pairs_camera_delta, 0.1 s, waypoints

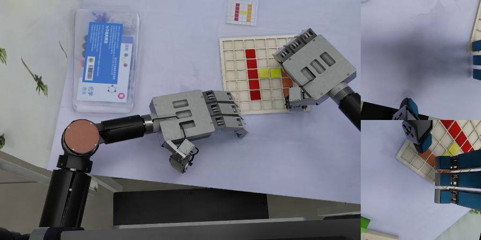R 283 -90 919, 31 22 93, 0 97 -23, 17, tips -98 -68 134, -90 -97 126, -65 -113 123, -39 -128 118. L 33 68 892, -14 40 91, 66 -65 39, 142, tips -105 37 147, -155 202 129, -125 219 128, -94 234 127. Camera 907, 0 -28 -96

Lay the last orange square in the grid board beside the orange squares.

R: position x=+0 y=-13 z=+27 rotation rx=+4.1 ry=-3.5 rz=-5.2 grip=+4 thumb thumb_x=+0 thumb_y=+0 thumb_z=+0 index index_x=+0 index_y=+1 index_z=+0 middle middle_x=+0 middle_y=+0 middle_z=+0 ring ring_x=+0 ring_y=+1 ring_z=+0 | L: position x=+0 y=+0 z=-1 rotation rx=-0.3 ry=-0.2 rz=+0.1 grip=+1 thumb thumb_x=+0 thumb_y=+1 thumb_z=+0 middle middle_x=+0 middle_y=+0 middle_z=+0 ring ring_x=+0 ring_y=+0 ring_z=+0
